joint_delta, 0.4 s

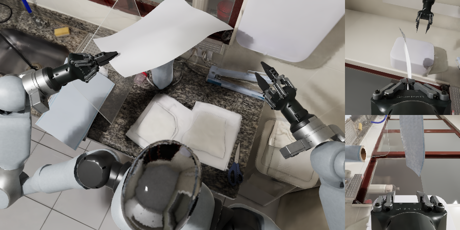R joints -117 0 118 130 28 5 -28, 400 -118 503, 63 77 0, 0 0 100, 50. L joints 128 -38 -143 -128 -55 -16 53, 279 273 527, 70 -71 11, -7 -22 -97, 4. Camera -45 -36 1076, 36 15 -92, 38 -92 0

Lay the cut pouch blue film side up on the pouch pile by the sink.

R503515504502504507490501 L499474497517470518517496
